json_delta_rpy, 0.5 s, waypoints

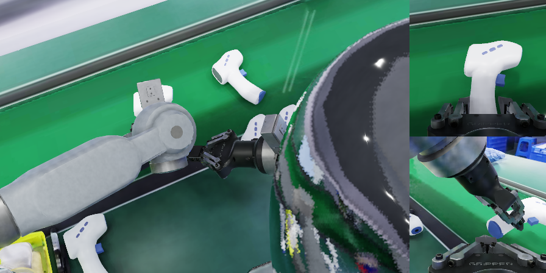R 462 -7 97, 54 72 -44, 80 -60 0, 0. L 561 24 63, 60 -5 -80, -8 -100 0, 41. Camera -45 121 971, 51 -18 -84, -33 -94 0

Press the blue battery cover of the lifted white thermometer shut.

{"right": {"position": {"x": 37.7, "y": 18.3, "z": -27.8}, "rotation": {"roll": -0.4, "pitch": 0.7, "yaw": -0.7}}, "left": {"position": {"x": -0.6, "y": -0.3, "z": -0.8}, "rotation": {"roll": 0.1, "pitch": 0.0, "yaw": 0.9}, "grip": 0.00}}
